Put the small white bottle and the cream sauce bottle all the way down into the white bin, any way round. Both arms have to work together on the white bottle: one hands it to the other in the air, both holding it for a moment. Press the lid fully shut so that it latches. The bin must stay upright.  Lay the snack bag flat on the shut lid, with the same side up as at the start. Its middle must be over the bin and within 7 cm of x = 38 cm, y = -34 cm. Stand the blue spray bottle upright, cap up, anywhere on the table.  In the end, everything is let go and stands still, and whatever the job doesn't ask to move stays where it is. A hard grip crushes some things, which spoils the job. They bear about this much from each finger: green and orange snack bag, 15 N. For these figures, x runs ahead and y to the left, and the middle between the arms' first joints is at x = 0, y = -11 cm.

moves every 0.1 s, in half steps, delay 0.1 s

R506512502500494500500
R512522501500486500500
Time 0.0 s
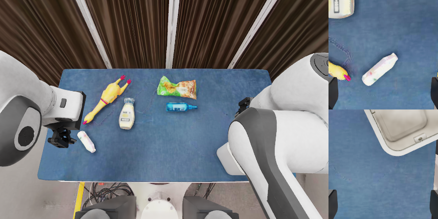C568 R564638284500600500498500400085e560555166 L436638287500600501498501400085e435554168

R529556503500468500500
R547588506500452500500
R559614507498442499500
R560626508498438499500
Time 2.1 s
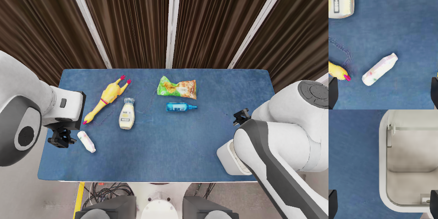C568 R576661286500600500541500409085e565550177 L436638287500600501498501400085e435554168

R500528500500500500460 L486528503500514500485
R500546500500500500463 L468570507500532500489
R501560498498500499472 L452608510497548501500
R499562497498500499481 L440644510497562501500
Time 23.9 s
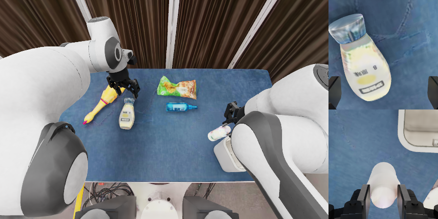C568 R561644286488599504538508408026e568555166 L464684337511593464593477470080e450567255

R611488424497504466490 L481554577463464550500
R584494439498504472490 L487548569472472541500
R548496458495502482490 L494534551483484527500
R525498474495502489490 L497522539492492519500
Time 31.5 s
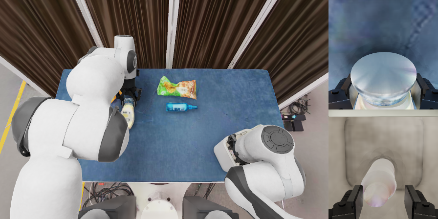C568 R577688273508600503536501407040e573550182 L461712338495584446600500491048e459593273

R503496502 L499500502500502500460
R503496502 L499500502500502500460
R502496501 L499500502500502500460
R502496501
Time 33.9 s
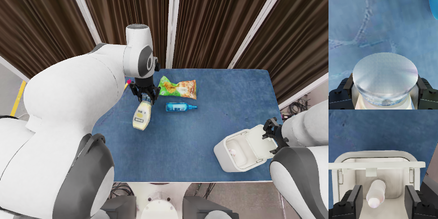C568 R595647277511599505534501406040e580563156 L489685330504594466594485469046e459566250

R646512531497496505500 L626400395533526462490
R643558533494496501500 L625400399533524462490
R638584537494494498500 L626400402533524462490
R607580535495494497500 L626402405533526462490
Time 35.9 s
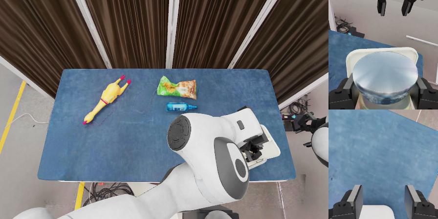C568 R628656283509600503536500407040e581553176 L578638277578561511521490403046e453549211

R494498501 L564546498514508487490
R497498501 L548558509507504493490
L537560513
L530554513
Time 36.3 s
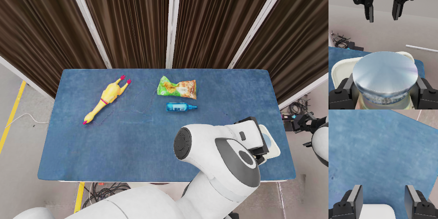C568 R628656283508600503536500407040e581553176 L584645275582556511516497401046e460551215

L527548514499498494490
L523544513497498493490
L523542513497498493490
L521540512497498493490
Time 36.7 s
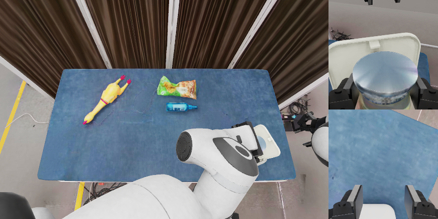C568 R628656283508600503536500407040e581553176 L585655276582557511516497401046e465554219

L521540512497498493490
L519540511497498493490
L519540511499498494490
L519540511500498493490
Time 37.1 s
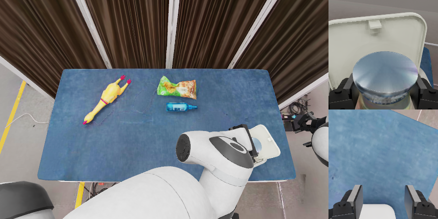C568 R628656283508600503536500407040e581553176 L585662276582557511516497401046e469556221

L519540511500498493490
L519542511499498494490
L519542511499498494490
L520542509499498494490
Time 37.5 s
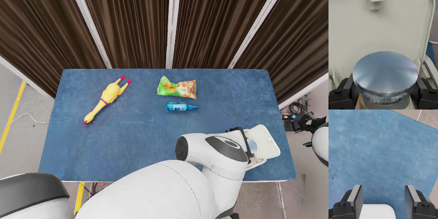C568 R628656283508600503536500407040e581553176 L585669276582557511515497401046e472558224

L520542509499498494490
L522538508499498494490
L522534508499498494490
L519520508499498494490
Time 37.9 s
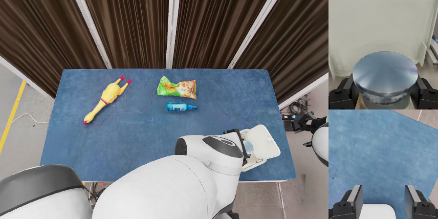C568 R628656283508600503536500407040e581553176 L585676276582557511515497401046e475561226

L519508508500498493490
R500500500 L500500500500500500490
hold
hold
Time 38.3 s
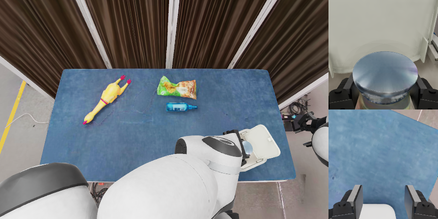C568 R628656283508600503536500407040e581553176 L586677276582557511515497401046e476561227

hold
L503500499
L506500499
L509498497498498496490
L515498496498498496490
L518498495497496493490
L521498495497496493490
L519498496497498493490
L518498498499498494490
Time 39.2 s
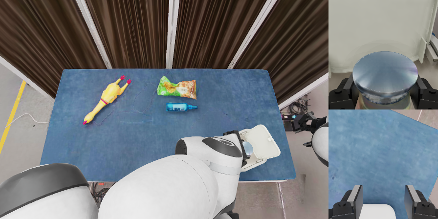C568 R628656283508600503536500407040e581553176 L586678276582557511515496401046e476561226

L516496501499498494490
L518494503499498494490
L518494503499498494490
L518494503499498494490
L515496503
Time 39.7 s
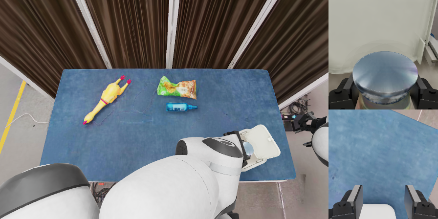C568 R628656283508600503536500407040e581553176 L587678275582556511516496401046e476562226

L511498502
L506500502
hold
hold
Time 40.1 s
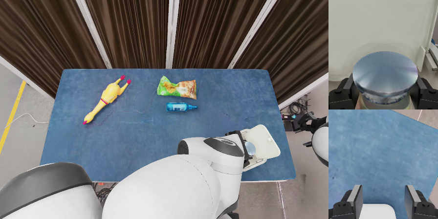C568 R628656283508600503536500407040e581553176 L588677276583555511516495401046e477562227

hold
hold
L497500501500500500514
L497500501500500500514
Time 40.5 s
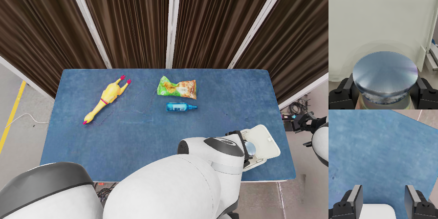C568 R628656283508600503536500407040e581553176 L588677276583555511516495401046e477562227

L497500501500500500514
L497500501500500500508
L495502497
L495504497
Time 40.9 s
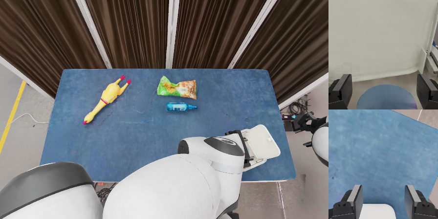C568 R628656283508600503536500407040e581553176 L589677276583554511516495401060e477562227

L488490496
L481478496
L468450493
L458424490
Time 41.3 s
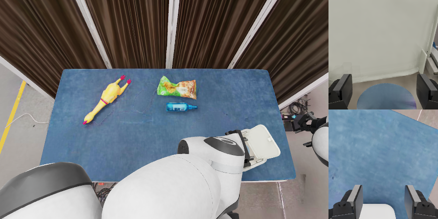C568 R628656283508600503536500407040e581553176 L589676276584554511516496401060e476561226

L443414497497500515500
L435412506494500530500
L438432513494500540500
L445452516495498543500
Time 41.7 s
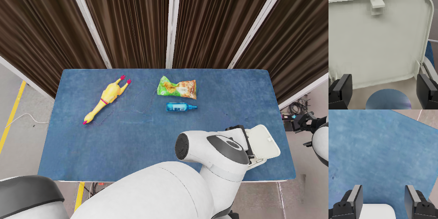C568 R628656283508600503536500407040e581553176 L584665277580560509514497401060e470557222

L454478517494496544500
L459494518494496544500
L464502521493494541500
L464504524497494537500
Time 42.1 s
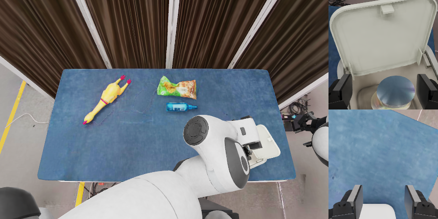C568 R628656283508600503536500407040e581553176 L580660279566575506512498401060e465554220

L463506525494494540500
L457510534494496551500
L452512545492496560500
L446522572493496570500
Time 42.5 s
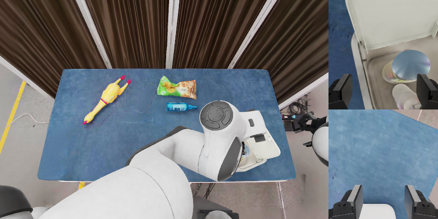C568 R628656283508600503536500407040e581553176 L574663284547588504511498401060e465554221

L440536597494496576500
L440560622497496575500
L442580637498498574500
L442596644499498572500
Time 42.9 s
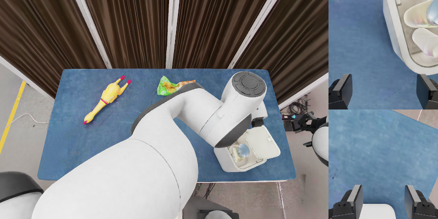C568 R628656283508600503536500407040e581553176 L561667295512599498510497400060e470558226

L442600647500498570500
L441600652501498569500
L439596655502498567500
L441590652502500564500
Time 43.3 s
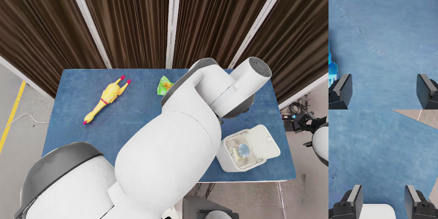C568 R628656283508600503536500407040e581553176 L548680313476597495509497400060e484574238

L444586648501502562500
L460570625502502550500
L481550608504504537500
L511516586509504518500
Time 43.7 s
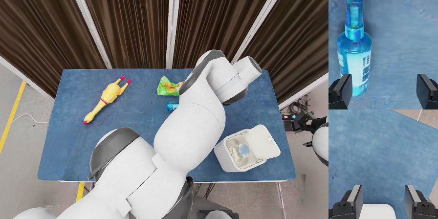C568 R628656283508600503536500407040e581553176 L536695328448585491510495401060e494597250

L522492564512504508500
L516482543509502504500
L506486531508502503500
L498492528506500502500
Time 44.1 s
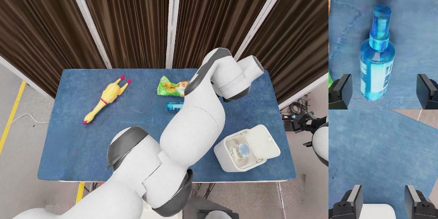C568 R628656283508600503536500407040e581553176 L538696334444582493508497400060e497610254

L492498526505500503500
L492500522
L497500515
L503500507
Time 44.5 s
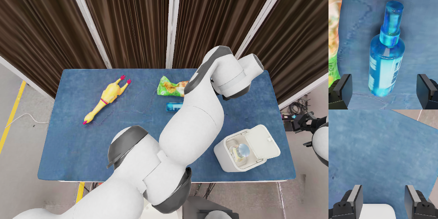C568 R628656283508600503536500407040e581553176 L537695337442582495508500400060e496613255

L506498499
L506498495
L503498495
L501498496
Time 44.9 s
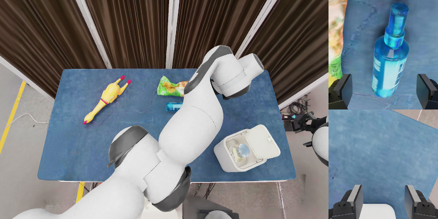C568 R628656283508600503536500407040e581553176 L538695338443582496508500400060e496614256

hold
hold
L489510495500502500518
L480522494500504500518
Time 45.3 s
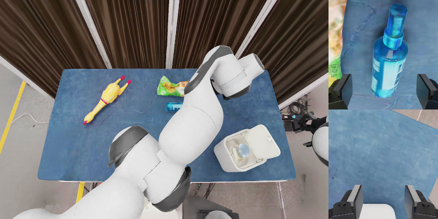C568 R628656283508600503536500407040e581553176 L538695337442582496508500400061e496614255

L466544489500510500515
L457558485499514497507
L452560481499514497500
L451554476498512499500
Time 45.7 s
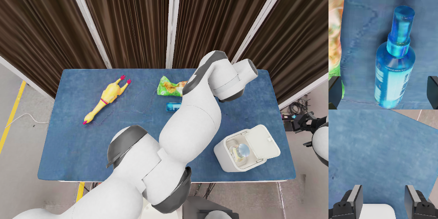C568 R628656283508600503536500407040e581553176 L534702338442581498504500400078e496612255

L455542477498508499500
L460534480499506497500
L467526484502506497500
L470520487
